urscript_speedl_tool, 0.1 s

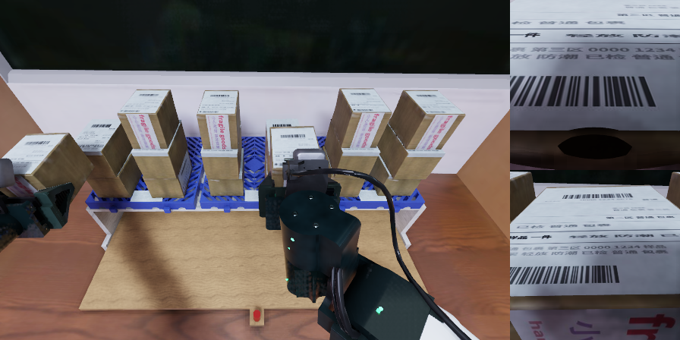R 67 303 290, 2 12 99, 100 -4 -2, 76. L -382 328 287, 1 21 98, 100 -4 -1, 75. Camera 713, 0 70 71, 100 0 0

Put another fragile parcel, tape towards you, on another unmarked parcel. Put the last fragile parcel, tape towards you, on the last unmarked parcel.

speedl(in_tool([0.147, -0.003, 0.225, 0.00, -0.04, 0.02]), a=5) # right
rq_move(163) # right
speedl(in_tool([0.178, -0.010, 0.209, -0.01, -0.12, -0.01]), a=5) # left
rq_move(165) # left
